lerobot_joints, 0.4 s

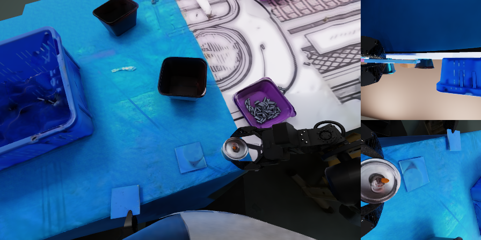R joints 20 -37 11 -126 14 19 69, 240 -96 83, 0 71 -71, 100 0 0, 76. L joints 48 12 -30 -65 126 -21 -90, 13 241 15, 98 19 1, 0 -1 100, 6. Camera 145 40 649, 32 7 -94, 5 -100 -6
{"right_j1.pos": 20.3, "right_j2.pos": -36.7, "right_j3.pos": 11.4, "right_j4.pos": -126.0, "right_j5.pos": 14.1, "right_j6.pos": 19.1, "right_j7.pos": 69.5, "right_grip.pos": 82, "left_j1.pos": 47.9, "left_j2.pos": 11.7, "left_j3.pos": -29.8, "left_j4.pos": -65.1, "left_j5.pos": 126.4, "left_j6.pos": -21.4, "left_j7.pos": -90.2, "left_grip.pos": 7}

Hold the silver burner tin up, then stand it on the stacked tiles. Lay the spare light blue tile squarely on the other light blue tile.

{"right_j1.pos": 20.3, "right_j2.pos": -36.7, "right_j3.pos": 11.3, "right_j4.pos": -126.0, "right_j5.pos": 14.1, "right_j6.pos": 19.1, "right_j7.pos": 69.5, "right_grip.pos": 38, "left_j1.pos": 56.8, "left_j2.pos": 16.1, "left_j3.pos": -31.0, "left_j4.pos": -80.9, "left_j5.pos": 125.0, "left_j6.pos": -27.2, "left_j7.pos": -86.6, "left_grip.pos": 0}
